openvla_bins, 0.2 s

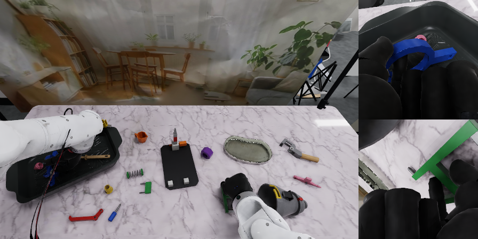R 196 274 696, 7 68 73, 1 74 -68, 23, tips -16 -132 185, -1 -166 193, -24 -135 99, -2 -129 88, 10 -129 84. L -474 166 697, -84 43 -32, -18 34 92, 10, tips -7 148 193, 3 157 181, -23 135 90, -9 132 79, 7 126 76. Camera 705, 1 -68 -73

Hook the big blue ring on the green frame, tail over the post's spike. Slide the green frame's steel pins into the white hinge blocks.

126 130 130 128 128 128 35 130 126 127 130 131 126 128 128 128 128 128 128 128 128 128 128 128 128 128 128 128 0 128 128 128 128 128 128 128 128 128 128 128 128 128 128 128
